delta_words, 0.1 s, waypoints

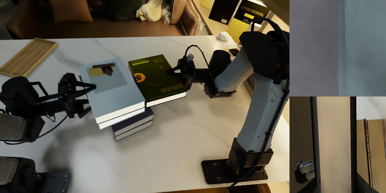R 104 449 421, -100 1 0, 1 100 -6, 31. L -150 410 293, 95 3 31, 0 -100 8, 71. Camera 567, 2 81 58, 100 -3 0

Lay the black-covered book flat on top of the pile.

R right 10 up 45 tipaway 2 cw 1 close 31 L down 15 near 10 tipaway 3 close 41
